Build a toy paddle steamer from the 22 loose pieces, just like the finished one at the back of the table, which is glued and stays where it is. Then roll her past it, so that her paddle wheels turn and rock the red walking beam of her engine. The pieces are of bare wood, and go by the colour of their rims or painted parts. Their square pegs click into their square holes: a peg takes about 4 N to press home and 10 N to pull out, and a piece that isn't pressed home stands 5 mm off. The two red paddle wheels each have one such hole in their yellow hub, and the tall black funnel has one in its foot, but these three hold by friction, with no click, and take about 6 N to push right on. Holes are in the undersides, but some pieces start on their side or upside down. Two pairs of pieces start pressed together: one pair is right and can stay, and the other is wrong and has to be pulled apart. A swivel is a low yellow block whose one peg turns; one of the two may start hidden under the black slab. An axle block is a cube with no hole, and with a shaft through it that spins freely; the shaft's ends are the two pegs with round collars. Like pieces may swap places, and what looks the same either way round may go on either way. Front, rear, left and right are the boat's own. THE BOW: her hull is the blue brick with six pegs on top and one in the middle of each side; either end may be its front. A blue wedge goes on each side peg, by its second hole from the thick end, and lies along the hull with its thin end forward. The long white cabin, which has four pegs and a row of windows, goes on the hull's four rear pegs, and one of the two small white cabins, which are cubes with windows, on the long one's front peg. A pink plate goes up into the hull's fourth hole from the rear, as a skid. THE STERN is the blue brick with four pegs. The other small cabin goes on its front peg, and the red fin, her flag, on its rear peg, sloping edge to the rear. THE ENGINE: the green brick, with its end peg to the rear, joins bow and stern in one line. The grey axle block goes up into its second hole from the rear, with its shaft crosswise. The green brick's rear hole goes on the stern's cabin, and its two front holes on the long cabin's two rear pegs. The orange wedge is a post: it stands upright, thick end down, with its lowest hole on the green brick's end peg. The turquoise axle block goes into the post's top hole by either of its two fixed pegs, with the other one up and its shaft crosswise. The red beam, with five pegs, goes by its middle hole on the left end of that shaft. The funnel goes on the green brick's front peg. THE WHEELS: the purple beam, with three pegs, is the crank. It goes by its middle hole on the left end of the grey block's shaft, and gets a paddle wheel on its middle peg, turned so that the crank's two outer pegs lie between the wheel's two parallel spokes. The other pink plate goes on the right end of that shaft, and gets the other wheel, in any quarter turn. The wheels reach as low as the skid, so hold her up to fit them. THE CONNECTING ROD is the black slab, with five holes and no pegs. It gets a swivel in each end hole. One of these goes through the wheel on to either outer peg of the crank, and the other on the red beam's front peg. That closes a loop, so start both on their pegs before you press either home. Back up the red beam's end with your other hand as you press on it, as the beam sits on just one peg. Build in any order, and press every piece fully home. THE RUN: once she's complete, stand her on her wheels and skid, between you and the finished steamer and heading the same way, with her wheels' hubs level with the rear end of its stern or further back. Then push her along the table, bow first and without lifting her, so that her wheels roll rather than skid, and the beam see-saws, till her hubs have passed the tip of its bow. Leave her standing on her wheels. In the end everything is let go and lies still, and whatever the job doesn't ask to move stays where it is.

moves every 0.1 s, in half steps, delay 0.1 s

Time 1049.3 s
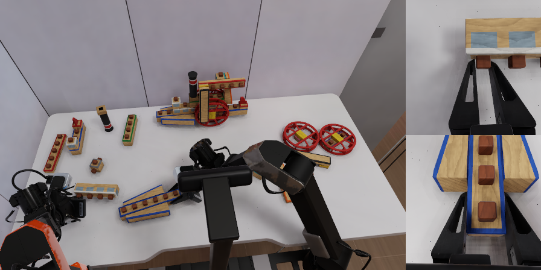C551 R473705349419550470466501594032 L405699348502571571600501496013

L500496502
L498496502
L498496502
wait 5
R500500500498500500517
R500500500498500500517
R500500500498500500514
hold
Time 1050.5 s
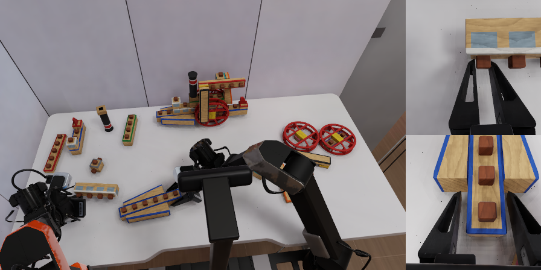C551 R473705349419550470466501594046 L405698349502570571600502495013

hold
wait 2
R517482506502500500500 L506496501492494485490
R533462512 L512494504486488472490
R548444518500504498500 L516488502475480456490
R556434517501506496500 L523486497467474445490
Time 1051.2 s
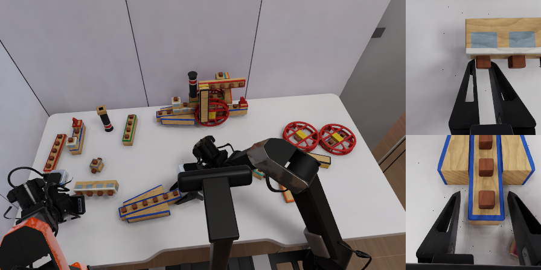C551 R477703350420551470467503594047 L407697349507574567599489502013

R571440511492524483500 L525492495461468442490
R586450505484544470500 L527500495459466442490
R604458493481554463500 L529510492453466443490
R614460489481558461500 L530512490451466445490
R624464492483560463500 L530512488448464447490
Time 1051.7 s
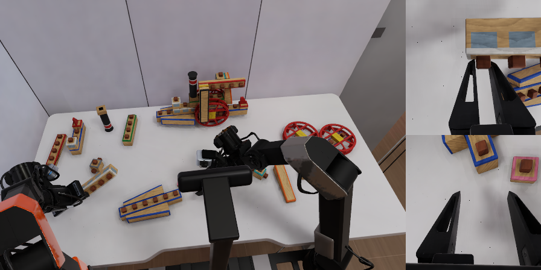C551 R497694353428568487502521598047 L413694347529584547577451540013

R628470494486562466500 L530510488444462448490
R632482505488564466500 L530506488442464452490
R634488511488566466500 L528502489441464454490
R636494526490568466500 L528498489439464458490
R633498531490566466500 L525494491437464459490
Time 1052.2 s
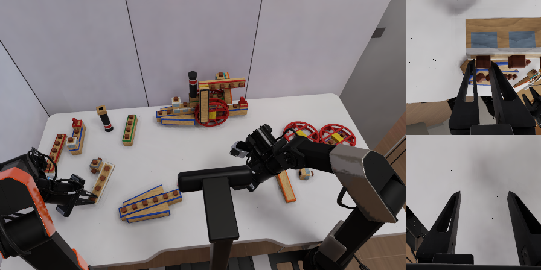C551 R529691355454588511563523574047 L421694344552582522534456583013

R634500528490564468500 L525492493438466464490
R632498523488564468500 L521492495440468468490
R618500511488558470500 L517510496451478477490
R600502505489548474500 L510528497464486483490
R560520502494528485500 L506536497479492489490
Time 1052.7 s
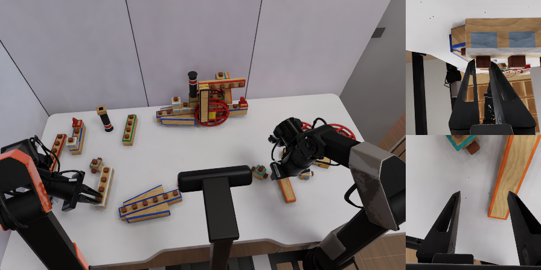C551 R561692361490598518596505527047 L426692342568573504503492600013

R526536505497512494500 L504536497489496494490
R508528499 L504522497492500497490
R504514499 L505508495
R502504500 L503504496
L503502496
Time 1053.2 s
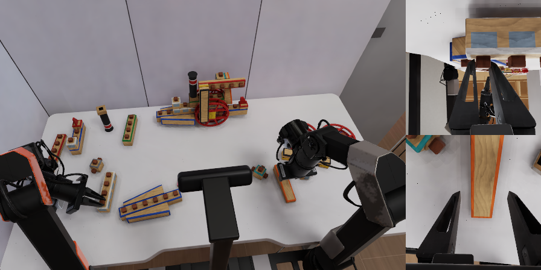C551 R566696362496599516598501518047 L426697342570571501501498600013

L503502496
L503502496
L501502496
hold
hold
hold
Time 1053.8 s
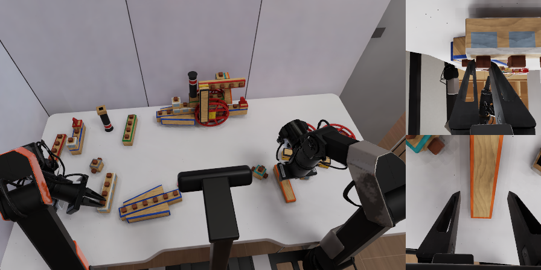C551 R567696362496599516598501518047 L426697342571570500501500600013

hold
L500508500
L498516500
L498514500
L500508500
L500502502
hold
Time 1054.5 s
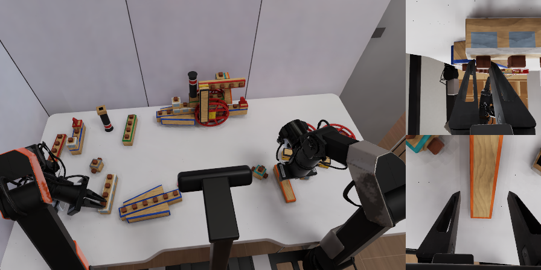C551 R567696362496599516598501518047 L427699342571570500500500600013

L498502502502498500517
L498502500500498500517
L500502500500500502513
hold
hold
hold
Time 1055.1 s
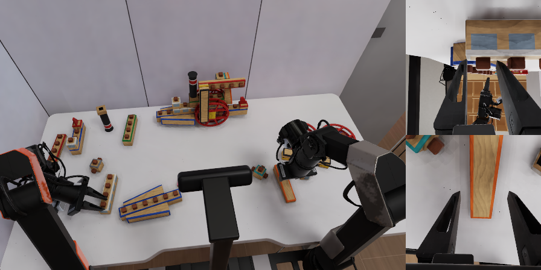C551 R567696362496599516598501518047 L426699342571570500500500600029

hold
L486476500
L474454501
L471450502507512505500
L478458499513526512500
L490484501519544521500
L501504504527558528500
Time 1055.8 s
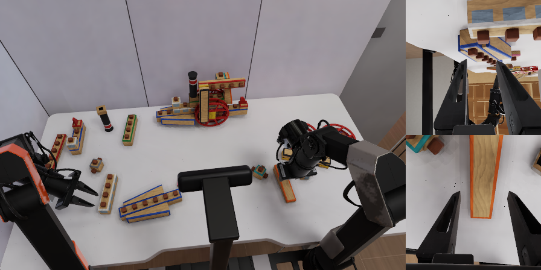C551 R567696362496599516598501518047 L421691341566575495513496599029

L509510509531566528500
L508508513533568528500
L508504517531568528500
L508500519531568528500
L509496525531568528500
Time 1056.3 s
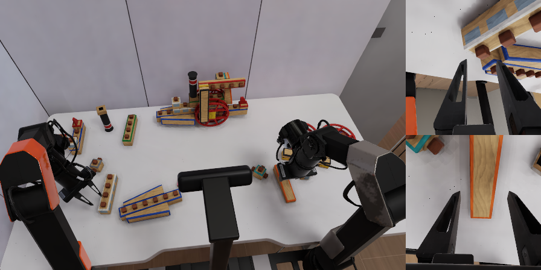C551 R567696362496599516598501518047 L421694343539591484567485573029

L510492530531568526500
L514488534529568526500
L515484536529566528500
L518484535525560523500
L518484531523552521500
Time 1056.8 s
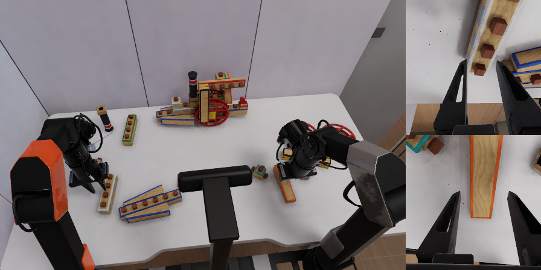C551 R567696362496599516598501518047 L422693351508599493598494520029

L514506518515532512500
L511528506507516505500
L503524496500506502500
L501508496
hold
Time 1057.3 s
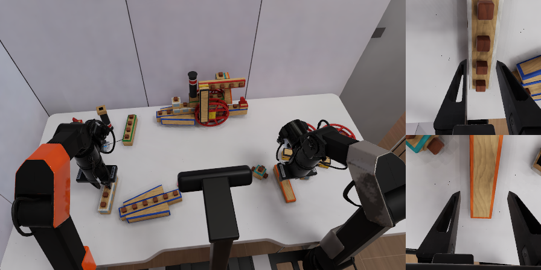C551 R567696362496599516598501518047 L424696354499600500600501501029

hold
L502500502500502500525
L502500500500502500525
L502500500500502500513
hold
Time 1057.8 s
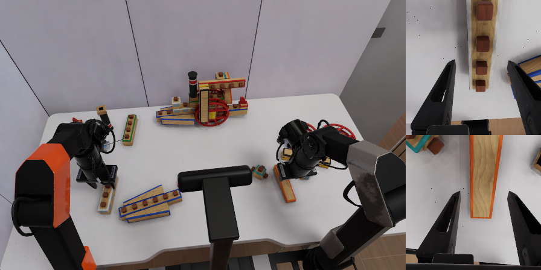C551 R567696362496599516598501518047 L424695354499600501600501500053

hold
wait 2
L498514500
L496530501500498500500
L498534498
L500532498498500498500
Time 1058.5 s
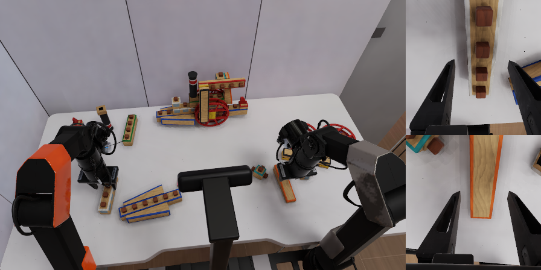C551 R567696362496599516598501518047 L424698355499600502600501499054

L500532500
L500534498
L498532498
L498528498
L498516500
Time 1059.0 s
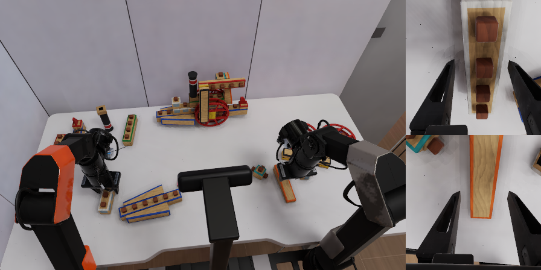C551 R567696362496599516598501518047 L425705355499600502600501499054

L498508498
hold
hold
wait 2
L500502500500498500460
L500502500500498500460
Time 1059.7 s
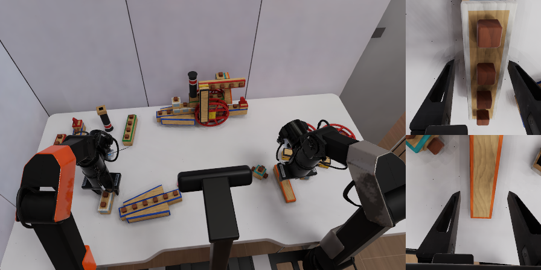C551 R567696362496599516598501518047 L424707355499600501600501499047

L500500500500500500461
L500500500500500500470
L500500500500498500470
L500500500500500500470
L502480500
L504460501500502500490
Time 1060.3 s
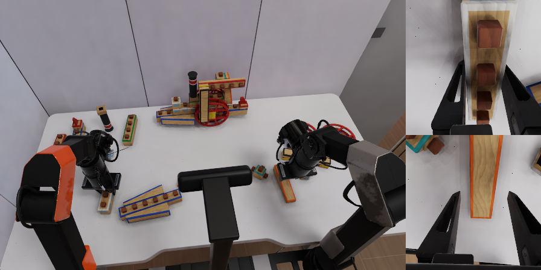C551 R567696362496599516598501518047 L424706355499600501600501499031

L504454503
L501458504
L502474502
L502486502
L502494500
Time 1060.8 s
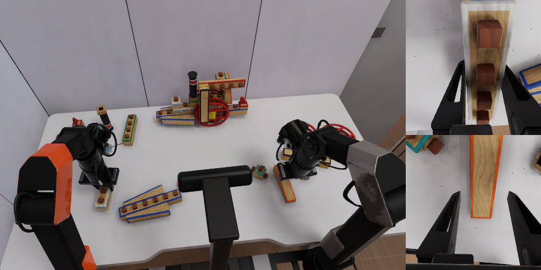C551 R567696362496599516598501518047 L425700355499600500600501499031

L502494500
L502494500
L502494500
L500494500
hold
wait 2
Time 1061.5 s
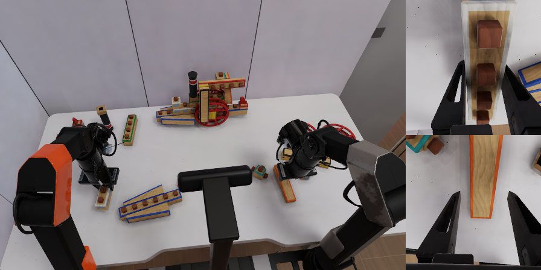C551 R567696362496599516598501518047 L425699355500600501600500498031

hold
L519488507500516500490
L539478511500532502490
L569464513500556502490
L590456508498570500490
L605458500500578500490
L608466492500580500490
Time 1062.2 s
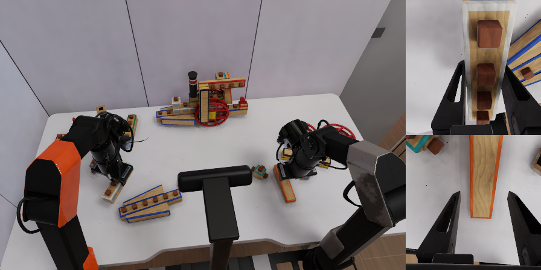C551 R567696362496599516598501518047 L438690356500600502591501459031

L610486478498582502490
L609500472500580502490
L597512466498572502490
L585518467498564502490
L553530479500540502490
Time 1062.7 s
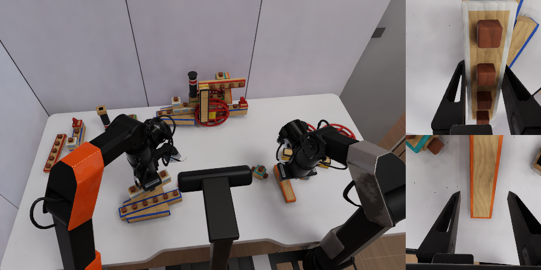C551 R567696362496599516598501518047 L463687350501600502546501411031

L528540488500520500490
L505530493498506502490
L501514496
L502504500
hold
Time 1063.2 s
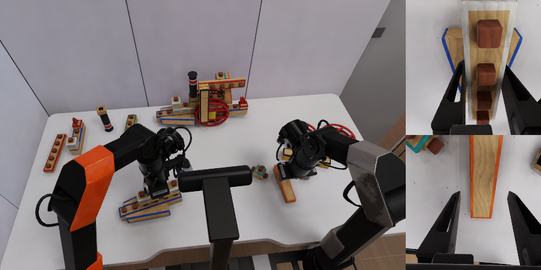C551 R567696362496599516598501518047 L468692348501600502534501406031

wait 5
L500512498
L498522498
L497516496
L498506498
hold
hold
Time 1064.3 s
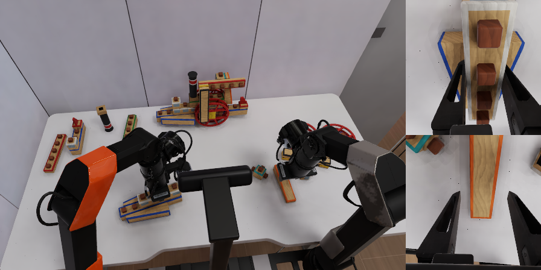C551 R567696362496599516598501518047 L468695347501600501534501406031

L500502500
L500506500
L500508500
L498508500
L498506500
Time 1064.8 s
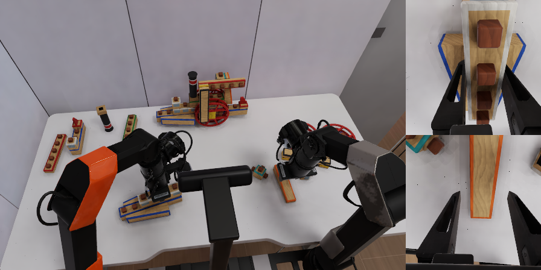C551 R567696362496599516598501518047 L468696348501600502534501406031

L500506502
hold
hold
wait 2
L500504502
L500506502
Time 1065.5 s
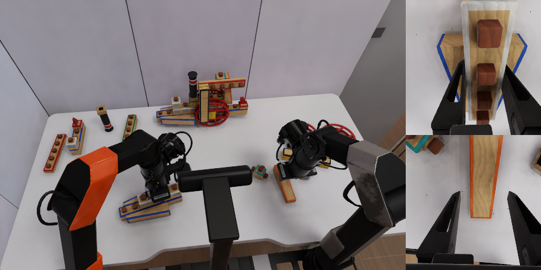C551 R567696362496599516598501518047 L468697348501600502534502406031

L500512500498502502490
L498516498497502504490
L497520496495500505490
L495526495493500505490
L493532495491498507490
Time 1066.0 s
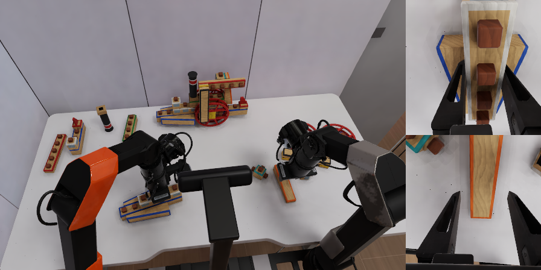C551 R567696362496599516598501518047 L468697348501600502534502406031

L493538493491500507490
L493536493491500507490
L493532493491500507490
L493528493491500507490
L493528493491500507490
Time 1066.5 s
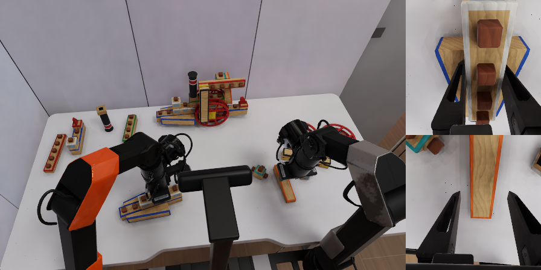C551 R567696362496599516598501518047 L468699348501600502534502406031

L493528493491500507490
L493528493491500507490
L493528493491500507490
L493528493491500507490
L493528493491500507490
L493528493491500507490
L493528493491500507490
L493528493491500509490
L493528493491500509490
L498510498496500503521
L502494502498500500522
L500494500498500500518
L500494502
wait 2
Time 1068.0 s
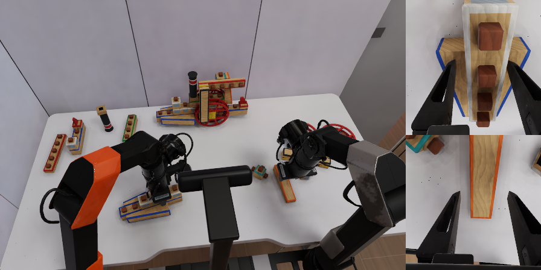C551 R567696362496599516598501518047 L468699348501600501534501406052

L500474498
L502450498
L504430519509494493500
L502422534518486488500
L495412568531468478500
L492406594542458469500
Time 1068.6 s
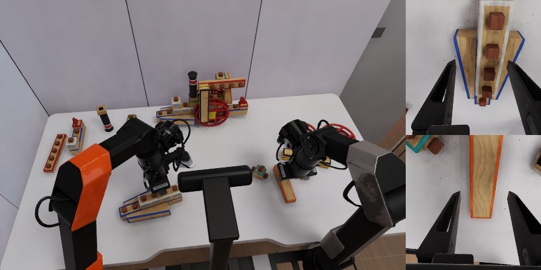C551 R567696362496599516598501518047 L469685352505600508540505408052

L474438620538446471500
L459472630527438475500
L440512631516436482500
L433540626508440487500
L422556617504442488500
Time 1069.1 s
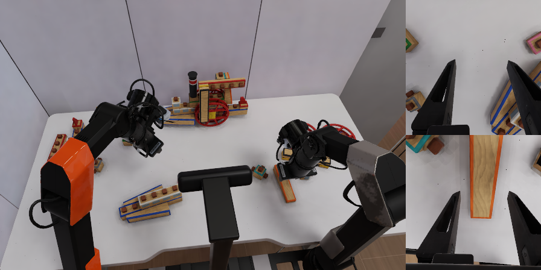C551 R567696362496599516598501518047 L461675381514590540580513441052

L417562614504444488500
L406566603502444488500
L399568598504446488500
L405566580503454490500
L415562566501460490500
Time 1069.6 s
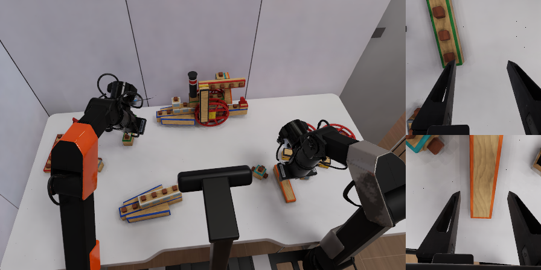C551 R567696362496599516598501518047 L441686407504586550599505484052

L448558546499476494500
L474556533498490498500
L492540515
L498522502
L500510500
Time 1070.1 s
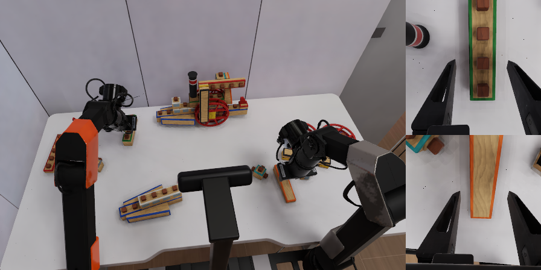C551 R567696362496599516598501518047 L431695416499586552600502498052

L502504500
hold
hold
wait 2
L501514506
L502526512
